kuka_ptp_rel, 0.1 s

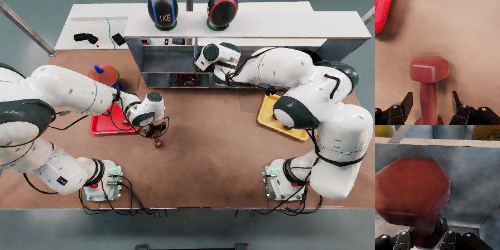R joints 55 37 -26 -92 -41 154 -108, 703 -120 213, 69 -11 -72, 3 99 -12, 39. L joints -34 13 -16 -147 3 144 -84, 222 235 35, -20 17 -96, 50 -83 -25, 62. Camera -46 20 935, 35 1 -94, 0 -100 -1

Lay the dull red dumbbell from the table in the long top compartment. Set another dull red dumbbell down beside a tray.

R: GRIP(38.6)
L: PTP_REL {A1 0.03, A2 0.06, A3 0.00, A4 0.06, A5 0.04, A6 -0.02, A7 -0.02}
L: GRIP(61.6)
